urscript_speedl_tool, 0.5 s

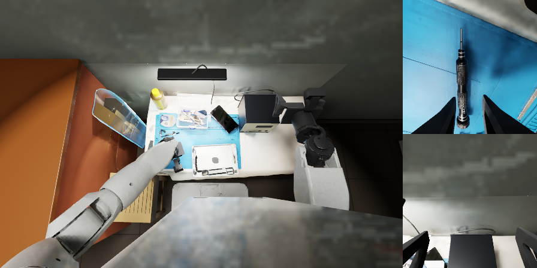R 295 590 284, -1 37 93, 100 1 1, 89. L -138 1040 168, 0 100 0, -94 0 -34, 28. Base. Head 0 75. Camera 1071, 0 97 26, 100 0 0

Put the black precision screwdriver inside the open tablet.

speedl(in_tool([0.000, 0.000, 0.000, 0.00, 0.00, 0.00]), a=5) # right
rq_move(2) # right
speedl(in_tool([0.000, -0.005, 0.002, 0.01, 0.00, 0.00]), a=5) # left
rq_move(177) # left
set_base([0.000, 0.000, 0.000])
set_head([0.00, 0.00])
